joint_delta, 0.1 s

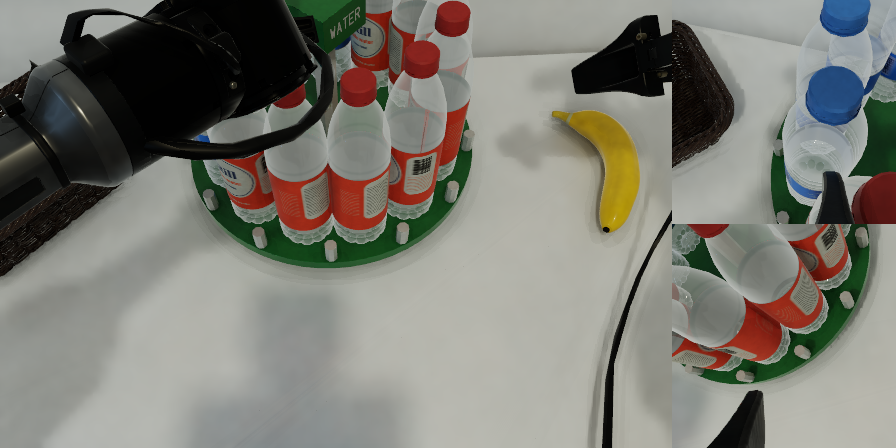R joints -13 84 -69 43 67 -46, 349 -224 251, 43 52 -73, 43 -83 -34, 100. L joints -49 96 -84 49 68 -76, 374 121 263, 71 24 -66, 31 -95 -2, 47. Camera -8 10 587, 54 3 -84, -1 -100 -4

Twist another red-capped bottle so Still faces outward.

L500480467458506581501
